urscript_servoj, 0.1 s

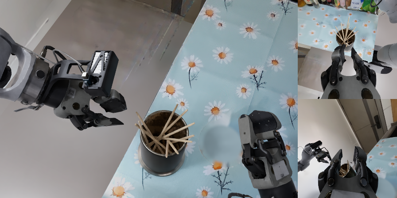R joints -75 -71 83 -122 -22 -8 28, 473 -86 293, 68 66 31, 71 -49 -50, 35. L joints 26 -20 -48 -117 -6 -31 -55, 391 134 245, 24 -77 -60, -96 -29 -1, 16. Camera 229 -10 757, 39 19 -90, 43 -90 0
servoj([-1.3022, -1.2400, 1.4501, -2.1226, -0.3757, -0.1477, 0.4853]) # right
rq_move(181) # right
servoj([0.4545, -0.3541, -0.8327, -2.0341, -0.1016, -0.5471, -0.9607]) # left
rq_move(222) # left

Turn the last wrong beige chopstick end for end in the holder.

servoj([-1.3306, -1.2738, 1.4417, -2.1387, -0.3880, -0.1141, 0.4542]) # right
rq_move(180) # right
servoj([0.5400, -0.2843, -0.8320, -2.0891, -0.0931, -0.4385, -0.8271]) # left
rq_move(246) # left
